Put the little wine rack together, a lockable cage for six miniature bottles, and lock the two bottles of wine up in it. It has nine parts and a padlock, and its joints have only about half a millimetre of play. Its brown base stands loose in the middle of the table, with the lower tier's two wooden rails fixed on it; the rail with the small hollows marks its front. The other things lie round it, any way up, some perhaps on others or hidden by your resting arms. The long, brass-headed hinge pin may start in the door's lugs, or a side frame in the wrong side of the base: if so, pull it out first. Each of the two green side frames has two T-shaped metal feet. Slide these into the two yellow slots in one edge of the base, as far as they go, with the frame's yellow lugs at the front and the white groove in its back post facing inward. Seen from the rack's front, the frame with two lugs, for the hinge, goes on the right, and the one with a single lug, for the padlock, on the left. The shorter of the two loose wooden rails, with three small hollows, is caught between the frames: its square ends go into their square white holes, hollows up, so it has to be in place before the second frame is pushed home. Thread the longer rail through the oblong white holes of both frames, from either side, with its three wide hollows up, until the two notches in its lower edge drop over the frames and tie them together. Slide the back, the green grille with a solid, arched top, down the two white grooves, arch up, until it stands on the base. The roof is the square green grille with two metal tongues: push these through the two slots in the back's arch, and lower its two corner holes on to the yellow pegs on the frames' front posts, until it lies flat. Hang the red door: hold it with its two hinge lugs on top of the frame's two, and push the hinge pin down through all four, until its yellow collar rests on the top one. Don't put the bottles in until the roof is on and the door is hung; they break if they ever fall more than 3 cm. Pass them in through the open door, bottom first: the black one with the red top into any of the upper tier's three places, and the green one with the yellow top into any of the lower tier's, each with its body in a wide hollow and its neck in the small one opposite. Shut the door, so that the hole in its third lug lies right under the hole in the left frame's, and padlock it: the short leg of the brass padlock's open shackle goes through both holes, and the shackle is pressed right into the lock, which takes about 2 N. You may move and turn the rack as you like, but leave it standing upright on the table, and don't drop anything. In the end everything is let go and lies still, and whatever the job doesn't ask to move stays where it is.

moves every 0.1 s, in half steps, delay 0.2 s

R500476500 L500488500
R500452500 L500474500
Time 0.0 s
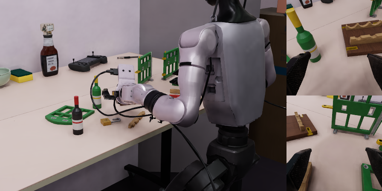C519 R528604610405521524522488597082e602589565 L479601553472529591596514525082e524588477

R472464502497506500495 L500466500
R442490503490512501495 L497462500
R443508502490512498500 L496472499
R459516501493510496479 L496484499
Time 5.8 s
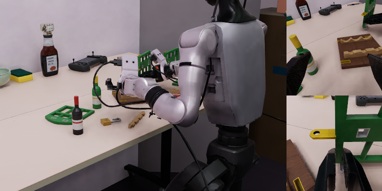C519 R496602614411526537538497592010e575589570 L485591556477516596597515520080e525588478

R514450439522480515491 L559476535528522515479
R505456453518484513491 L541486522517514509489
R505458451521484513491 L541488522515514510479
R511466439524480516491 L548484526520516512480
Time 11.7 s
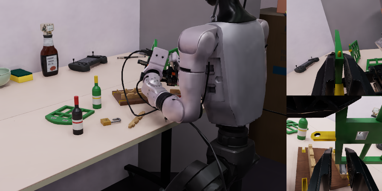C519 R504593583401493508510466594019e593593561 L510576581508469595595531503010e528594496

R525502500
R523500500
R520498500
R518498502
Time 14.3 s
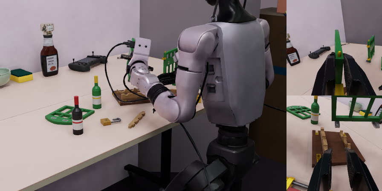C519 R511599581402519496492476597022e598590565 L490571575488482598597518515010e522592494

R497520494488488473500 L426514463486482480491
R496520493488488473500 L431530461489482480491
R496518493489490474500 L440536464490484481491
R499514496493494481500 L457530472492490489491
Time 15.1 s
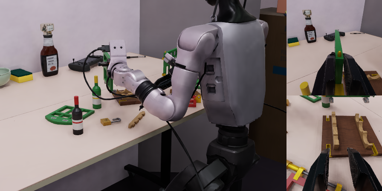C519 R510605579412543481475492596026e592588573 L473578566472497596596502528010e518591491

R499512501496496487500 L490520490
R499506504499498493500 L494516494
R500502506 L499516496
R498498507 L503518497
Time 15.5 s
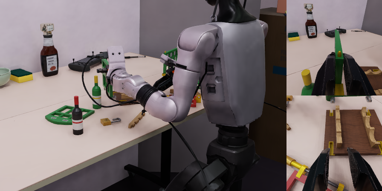C519 R510607578417550476471497596026e590587576 L472582565472497596596499528010e520591491

R496496507 L506520500
R496496507 L506518500
R497498506 L503514500
R499498504 L501508499
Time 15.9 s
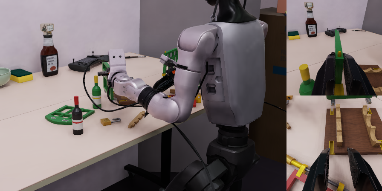C519 R510607578417550476471497596026e590587576 L473584565471497596596499529010e521591491

R499498504 L499504499
L499504499
L499504499
L499504499
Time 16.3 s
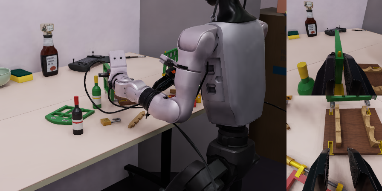C519 R510607579417550476471497596026e589586576 L473585565471497596596499529010e522592491

L499504499
hold
hold
hold
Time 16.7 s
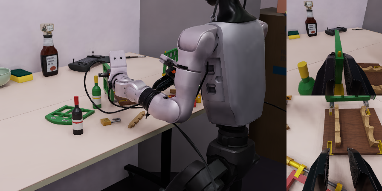C519 R510607579417550477471497596026e589587576 L473585565471498596596500529010e522592491

hold
R487508496
R475516491497500500500
R478516488
R483518491
R483516491
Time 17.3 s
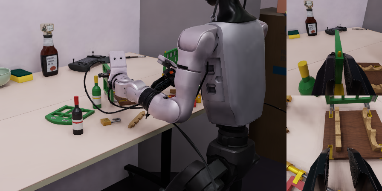C519 R507608578417549475471499596026e587587576 L473585565471498596596500529010e522592491

R486510494
R487510493
R487510493
R485510493
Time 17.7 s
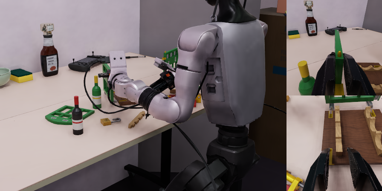C519 R505610577417550475471499596026e584587575 L473586565471498596596501529010e522592491

R490508496
R496504496
R499502496503500500474
R497500494503498500474
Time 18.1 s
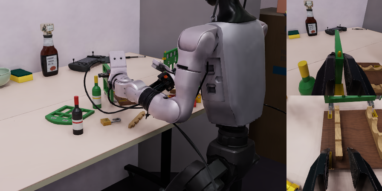C519 R503611577417550475471499596026e583588575 L473586565471498596596501529010e522592491

R497500494500498500488
R499500496500498500492
R499500496500500500492
R499500496500500500492
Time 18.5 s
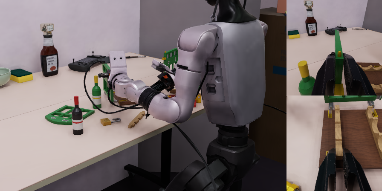C519 R503611577417550476471498596009e583588575 L473586565471498596596501529010e522592491

hold
hold
hold
hold
R501504499
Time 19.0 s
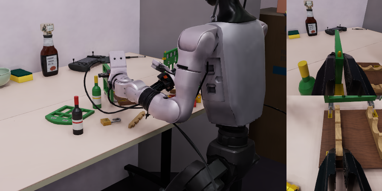C519 R503611576417550476471498596009e583588575 L473586565471498596596501529010e522592491

R504508499499500496492
R507512499
R508516500497502494492
R507514499497500494492
R507514499497500494492
R507514499497500494492
R507514499497500494492
R507514499497500494492
R507514499
R508514500497502494492
R507514499497500494492
R507514499 L504504501496500499491
R508514500497502494492 L507510504493500498491
R507514499497502494492 L507508504
R507514499497500494492 L504504504
R508514500497500494492 L508500503
R507514499 L513500504
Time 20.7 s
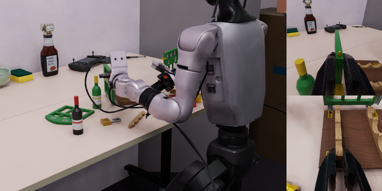C519 R503611576417550476471498596009e583588575 L474587565471501596596501529010e522592490

R507514499 L518500507500502500491
R507514499 L522500509501504499491
R507514499497502494492 L524500510
R507514499497502494492 L527500510
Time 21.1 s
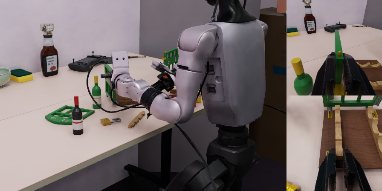C519 R503611576417550476471498596009e583588575 L475587565470501595595502530010e523592490

R507514499497502494492 L528500512501506499491
R508514500497502494492 L532500513501508496491
R507514499 L537500515501510496491
R507512499 L537500515501510496491
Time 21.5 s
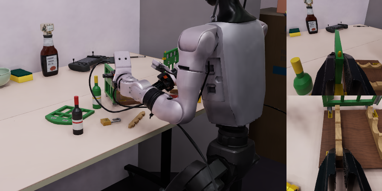C519 R503611576417550476471498596009e583588575 L476587565468501595595503532010e524592490

R508514500 L532502513501510496491
R507514499 L527502513501510496491
R507512499 L525502512501510496490
R507514499 L525502512501510496490
